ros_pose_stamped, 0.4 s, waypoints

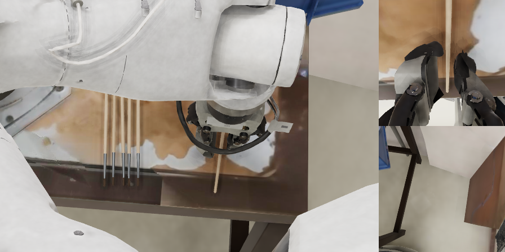R 455 -237 298, 81 13 -57, 17 -99 1, 120. L 329 133 21, 0 0 -100, -7 -100 0, 11. Camera -16 200 845, 40 -3 -92, 7 -100 6
right_pose: {position: {x: 0.4553, y: -0.2368, z: 0.2976}, orientation: {x: -0.884, y: -0.077, z: -0.461, w: 0.034}}
right_gripper: {position: 0.1202}
left_pose: {position: {x: 0.3292, y: 0.1325, z: 0.0207}, orientation: {x: 0.999, y: -0.037, z: 0.001, w: 0.002}}
left_gripper: {position: 0.0110}

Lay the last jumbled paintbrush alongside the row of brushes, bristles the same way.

left_pose: {position: {x: 0.3276, y: 0.1320, z: 0.0125}, orientation: {x: 0.999, y: -0.039, z: 0.000, w: 0.002}}
left_gripper: {position: 0.0109}
